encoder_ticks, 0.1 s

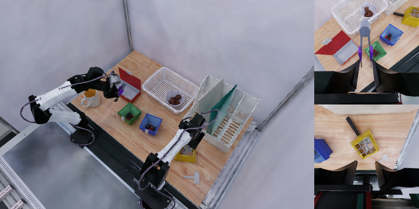R joints 0 82 72 -60 0 0, 287 -306 163, 34 0 -94, -1 -100 0, 59. L joints -17 53 58 -43 14 16, 252 195 247, 66 -46 -59, -61 -79 -8, 36. Camera -169 -454 1235, 43 35 -84, 63 -78 0
2044,2985,2869,1368,2051,2051,59,1854,2648,2713,1563,2208,2234,36

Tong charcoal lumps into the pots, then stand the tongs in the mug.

2044,2985,2869,1368,2051,2051,59,1954,2619,2732,1496,2296,2293,34
